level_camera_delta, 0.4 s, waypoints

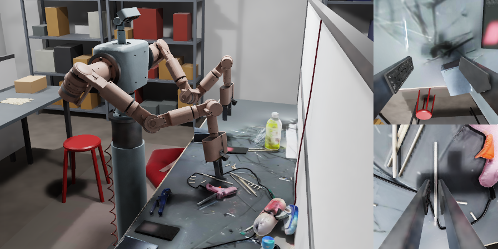R 150 829 1607, 14 98 -10, -58 0 -81, 14. L 235 729 2143, 3 100 0, -36 1 -93, 82. Camera 861, 0 34 94, 100 0 0

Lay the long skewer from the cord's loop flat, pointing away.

R501503500500500500501 L500500500
